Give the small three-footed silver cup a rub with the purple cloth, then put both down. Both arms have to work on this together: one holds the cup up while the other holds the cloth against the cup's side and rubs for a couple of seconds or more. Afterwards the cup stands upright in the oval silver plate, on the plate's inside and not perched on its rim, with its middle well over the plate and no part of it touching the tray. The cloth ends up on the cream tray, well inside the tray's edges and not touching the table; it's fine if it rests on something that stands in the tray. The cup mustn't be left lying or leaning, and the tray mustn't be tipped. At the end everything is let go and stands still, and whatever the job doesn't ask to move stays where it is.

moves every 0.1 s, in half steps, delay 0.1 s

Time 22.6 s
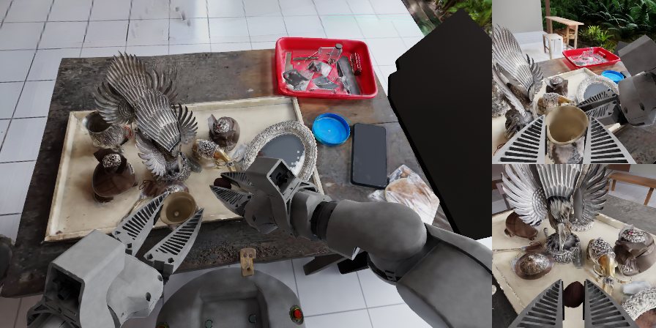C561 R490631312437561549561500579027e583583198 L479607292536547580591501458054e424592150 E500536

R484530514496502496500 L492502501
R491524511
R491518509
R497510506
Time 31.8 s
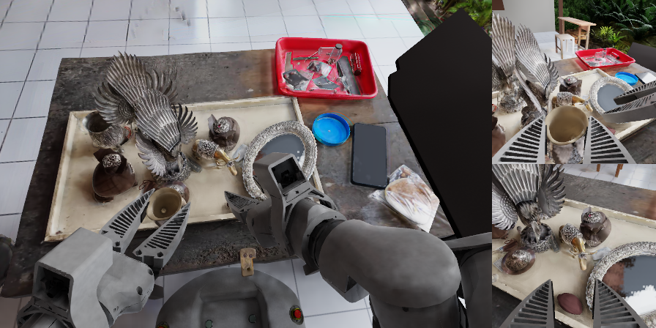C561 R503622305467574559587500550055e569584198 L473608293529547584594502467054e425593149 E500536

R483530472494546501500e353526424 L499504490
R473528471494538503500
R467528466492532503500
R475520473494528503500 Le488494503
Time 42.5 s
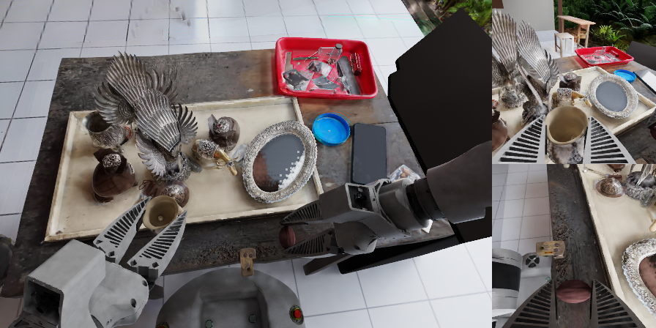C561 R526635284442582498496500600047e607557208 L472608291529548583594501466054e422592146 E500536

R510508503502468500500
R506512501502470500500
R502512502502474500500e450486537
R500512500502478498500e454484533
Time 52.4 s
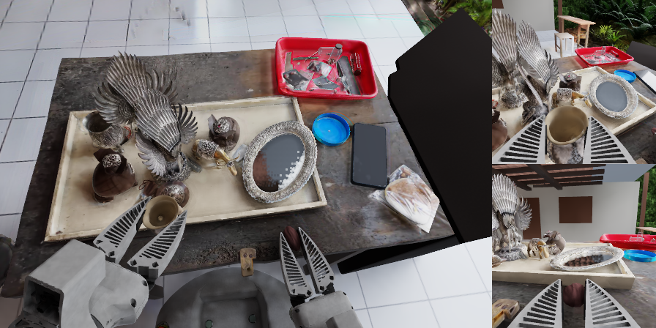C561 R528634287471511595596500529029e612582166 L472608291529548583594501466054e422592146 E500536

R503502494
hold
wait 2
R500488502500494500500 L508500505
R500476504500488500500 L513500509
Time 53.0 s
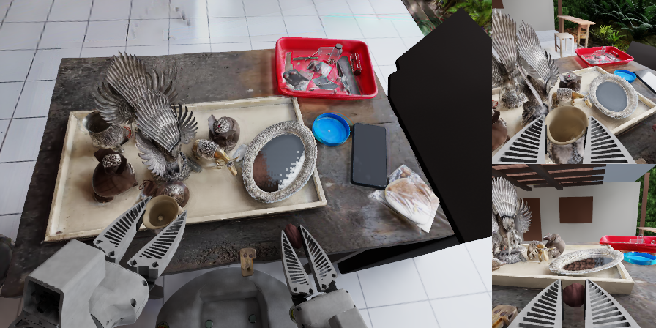C561 R528633287470511595595501530029e613581165 L472608291529548583594501466054e422592147 E500536

R497466514500484500500 L520500516
R490458519502480500500 L522502520
R481456528504472500500 L530500525500502500490
R474456536504466500500 L535500532
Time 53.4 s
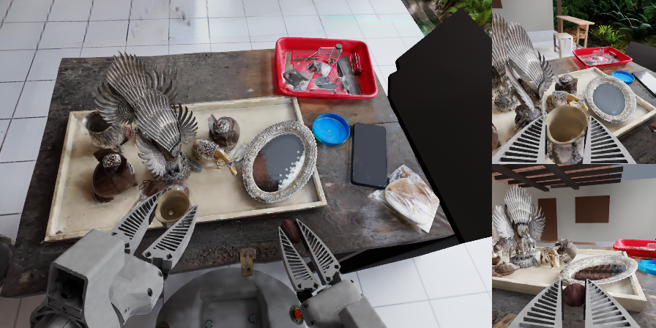C561 R525627289457512589590501544029e618575167 L477609294530548583594501465054e424592151 E500536

R471456545506462503500 L536500544
R465454551506460503500 L539498552500502500490e512492556
R462452556506460503500 L534494560e508488559
R456452556508460503500 L532494562
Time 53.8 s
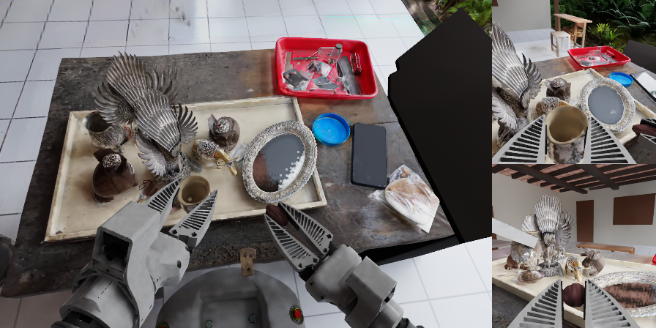C561 R517621295432510573573502568029e619572175 L485610302531549582593501464054e427591160 E500536

R458458554506464503500 L526494559
R458460552506468505500 L519494554
R457464546506472505500 L511494547
R453468543504478502500 L510496539
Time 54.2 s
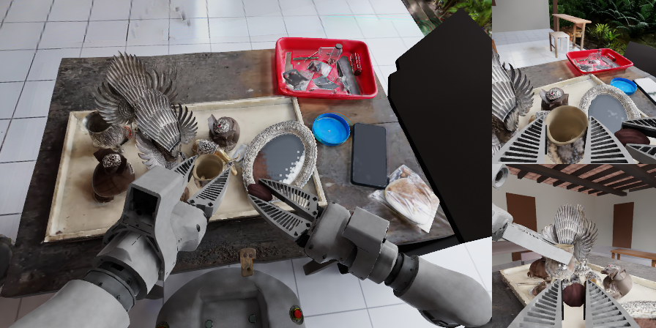C561 R508615302415507552552501585029e610574187 L489610313531548582593501464054e430589170 E500536

R458476536502488502500 L507496529
R465480529 L506496523
R480488516 L505496513
R495492510 L503496506
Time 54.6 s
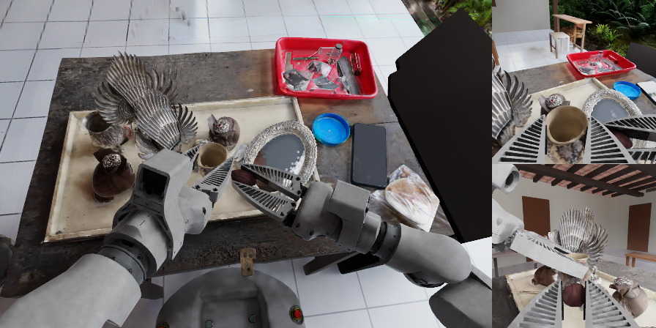C561 R501613308411506545545500589029e601576195 L491610318531548582593501464054e431587175 E500536

R501494506
R500492504
R500492504
R501494506
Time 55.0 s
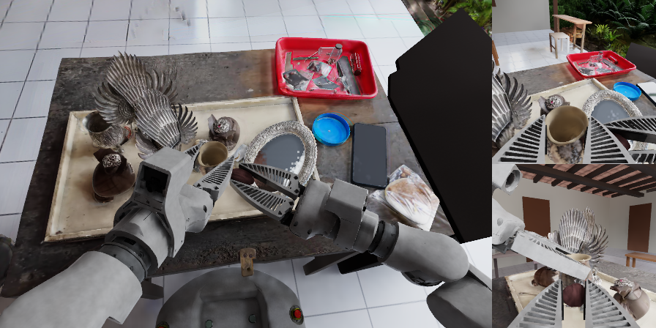C561 R500612308411506545545501589029e600576196 L491610318531548582593501464054e431587175 E500536

R501496506
R502496504
hold
hold
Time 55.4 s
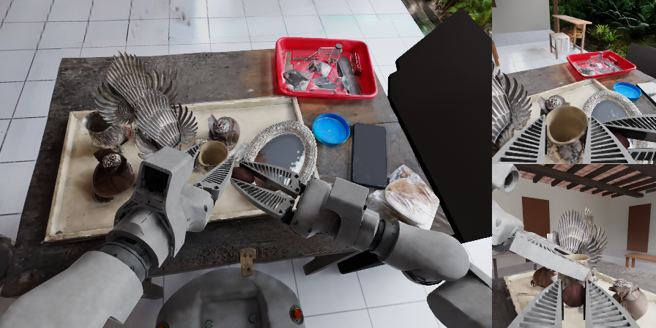C561 R501612308411505545545500589029e600576196 L491610319531548582593501464054e431587175 E500536

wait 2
R495502506
R489506511
R485508510
R485504509
R488500501
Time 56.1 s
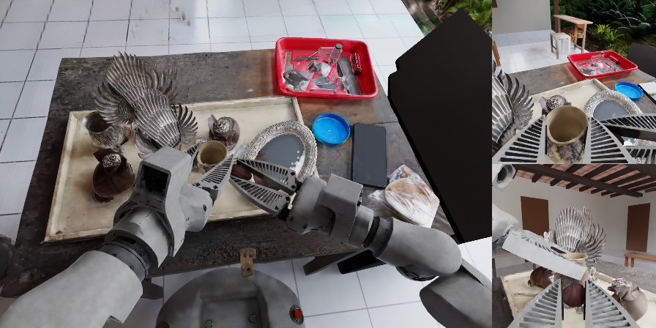C561 R499613311411506546546500589029e597577197 L490610319530548582594502465054e431587175 E500536

R493500493 L506498497
R493500489 L506500497
R493502485 L506502497
R495504487 L506502497
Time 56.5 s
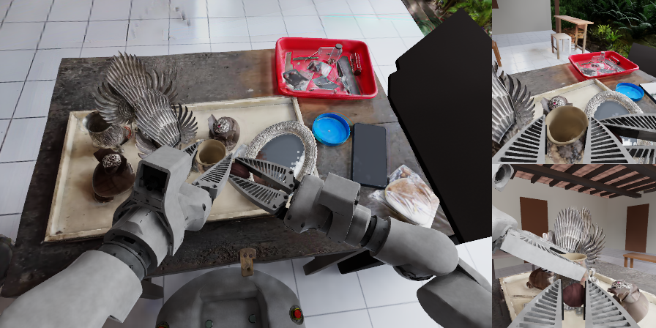C561 R498613311411505546546501589029e597577197 L490610319530548583594502465054e431587175 E500536

R499506492 L507502495
R502506500 L507500495
R503504506 L506500497
R501500512 L504500496
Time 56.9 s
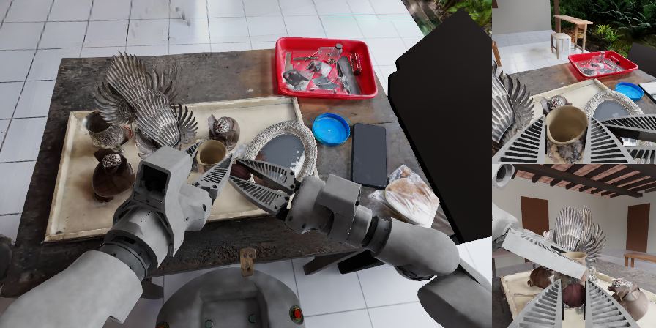C561 R499614311411505545546500589029e597577198 L490610319530548582594502465054e431587175 E500536

R503498514 L504500496
R501498506 L504500496
L506500497
R497500490 L504502496
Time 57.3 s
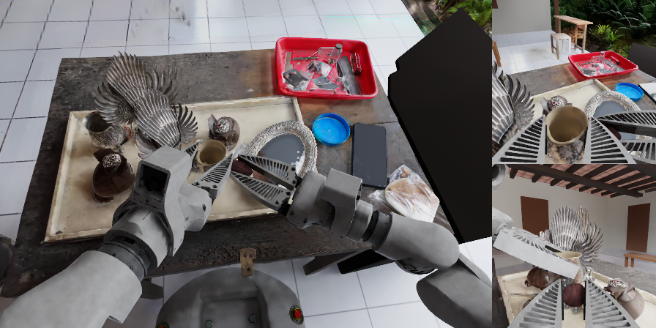C561 R500614313411506545546500589029e595577199 L490610319530548583594502465054e431587175 E500536

R496500483 L504502496
R494502477 L504502498
R491506473 L502502498
R491508475
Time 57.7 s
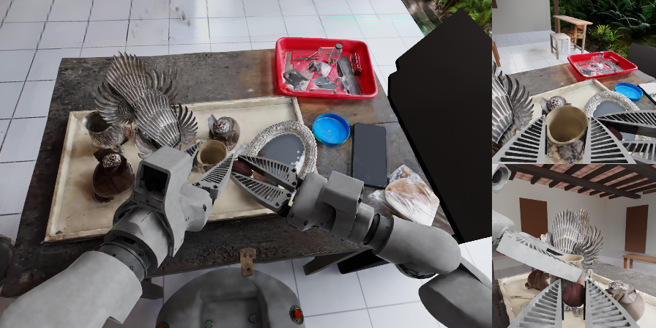C561 R500612311412504546546501589029e597577197 L490610319531548582593502464054e431587175 E500536

R490510477
R493510485
R499512490
R502512498
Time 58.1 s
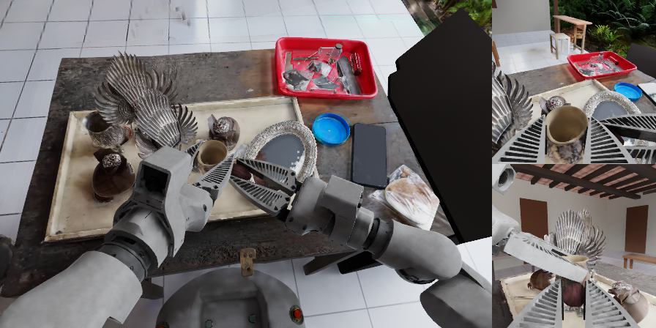C561 R499612310411505546546501589029e598577197 L491610319531548582593502464054e431587175 E500536

R503508506
R503502512
R502498516
R501498510
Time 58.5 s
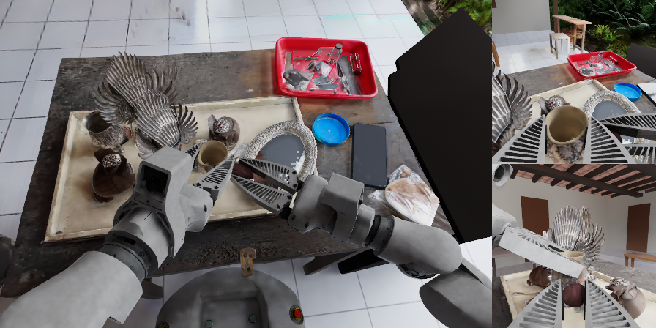C561 R500614311411506545545500589029e596577198 L491610319531548582593501464054e431587175 E500536

R500498504
R497500494
R495500487
R494502479
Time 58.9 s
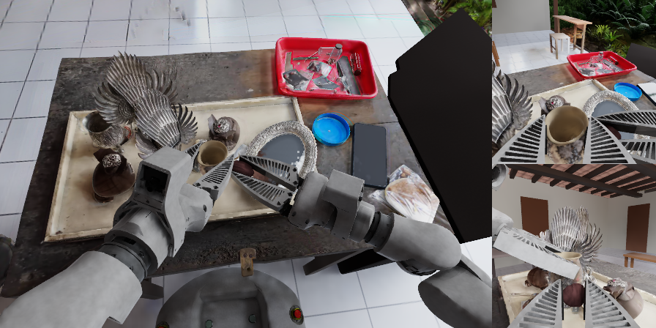C561 R500613312411505546546500589029e596577198 L491610319531548582593501464054e431587175 E500536

R493504473
R491508475
R490510479
R493512485
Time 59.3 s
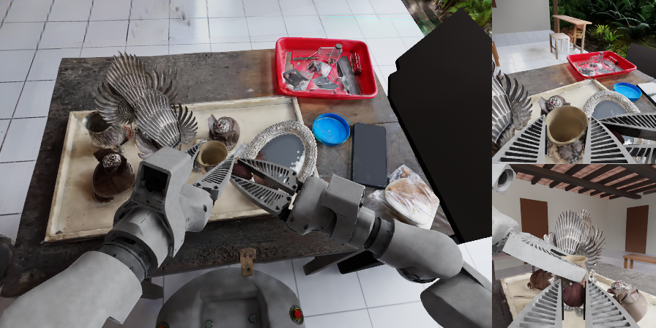C561 R499612310411504546546500589029e598577196 L491610319531548582593501464054e431587175 E500536

R497512490
R500512496
R502510500
R499504506
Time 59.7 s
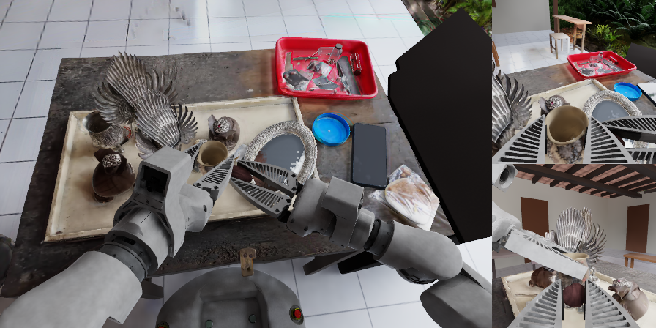C561 R500613310411505546546500589029e598577196 L491610319531548582593501464054e431587175 E500536

R495500512
R497498512
R499498512
R501498508
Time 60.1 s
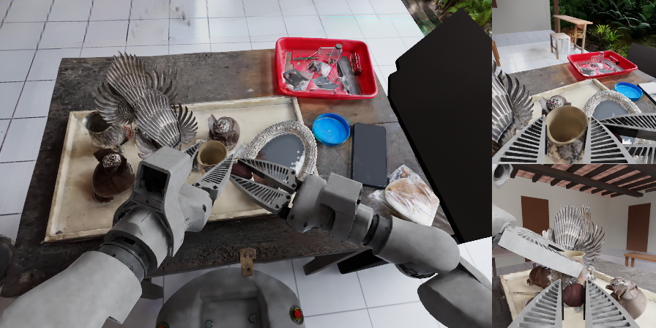C561 R500614312411506545545500589029e596577198 L490610319531548582593502464054e431587175 E500536

hold
R498496498
R498496498
hold
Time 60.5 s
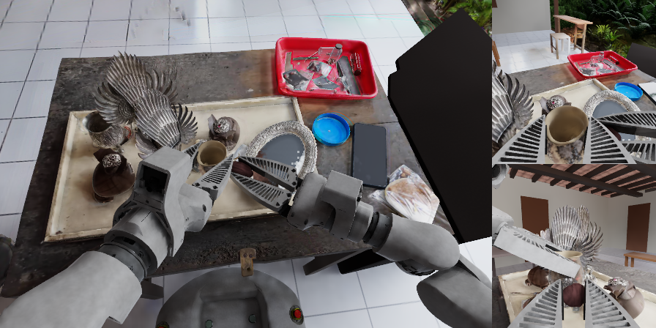C561 R500614312411506545545500589029e595577198 L490610319531548582593502464054e431587175 E500536

R500500500
hold
hold
hold
